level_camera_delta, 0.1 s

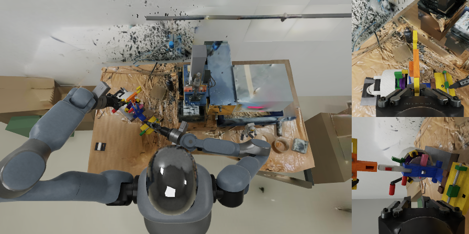R -186 1075 377, -83 31 47, 31 95 -7, 22. L -279 943 445, 33 87 37, 69 4 -72, 9. Camera 1283, -1 93 36, 100 1 0

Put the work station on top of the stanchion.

R500500500500500500499 L499504499500500500491
